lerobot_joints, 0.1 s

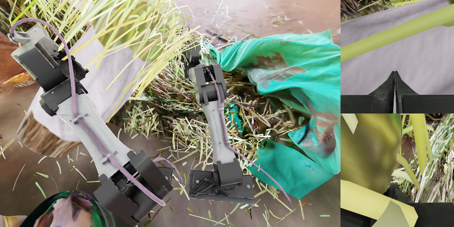R joints 15 164 114 66 -61 69, 543 167 201, 23 96 14, 60 -3 -80, 0. L joints 48 62 59 -18 22 -9, 282 355 410, 86 39 -33, 48 -83 29, 0. Camera -85 2 842, 45 8 -89, 10 -99 -4
{"right_j1.pos": 14.6, "right_j2.pos": 163.7, "right_j3.pos": 114.4, "right_j4.pos": 66.3, "right_j5.pos": -60.8, "right_j6.pos": 68.9, "right_grip.pos": 0, "left_j1.pos": 48.2, "left_j2.pos": 62.0, "left_j3.pos": 58.8, "left_j4.pos": -18.2, "left_j5.pos": 22.4, "left_j6.pos": -9.2, "left_grip.pos": 0}

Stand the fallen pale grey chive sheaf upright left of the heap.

{"right_j1.pos": 16.2, "right_j2.pos": 167.6, "right_j3.pos": 118.4, "right_j4.pos": 65.5, "right_j5.pos": -58.9, "right_j6.pos": 70.2, "right_grip.pos": 0, "left_j1.pos": 48.1, "left_j2.pos": 62.2, "left_j3.pos": 56.5, "left_j4.pos": -20.8, "left_j5.pos": 22.6, "left_j6.pos": -8.6, "left_grip.pos": 0}
